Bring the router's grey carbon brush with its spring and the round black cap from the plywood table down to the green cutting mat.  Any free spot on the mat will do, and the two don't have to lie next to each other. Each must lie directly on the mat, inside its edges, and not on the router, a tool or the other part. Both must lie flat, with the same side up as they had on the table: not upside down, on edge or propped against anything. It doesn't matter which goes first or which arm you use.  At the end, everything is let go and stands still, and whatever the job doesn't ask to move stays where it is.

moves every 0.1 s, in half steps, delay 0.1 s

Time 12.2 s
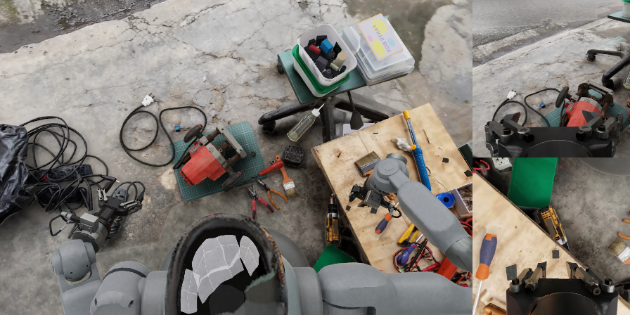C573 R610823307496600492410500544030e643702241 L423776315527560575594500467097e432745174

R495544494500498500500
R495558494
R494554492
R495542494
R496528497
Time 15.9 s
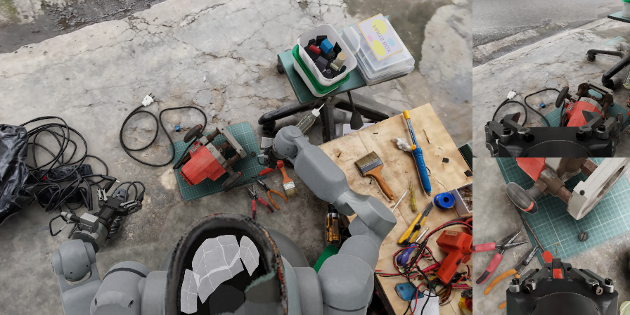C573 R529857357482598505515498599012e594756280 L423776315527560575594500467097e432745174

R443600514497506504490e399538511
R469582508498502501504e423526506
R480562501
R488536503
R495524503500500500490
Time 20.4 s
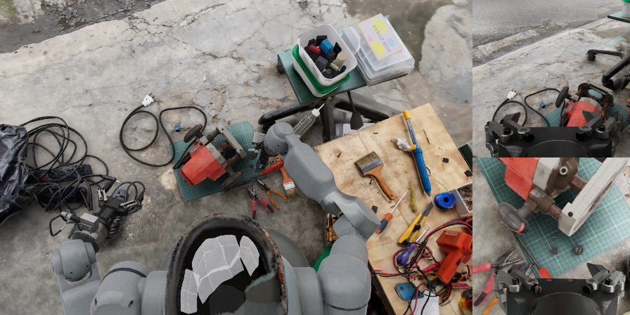C573 R525852358480598504518499598096e589759280 L423776315527560575594500467097e432745174

done
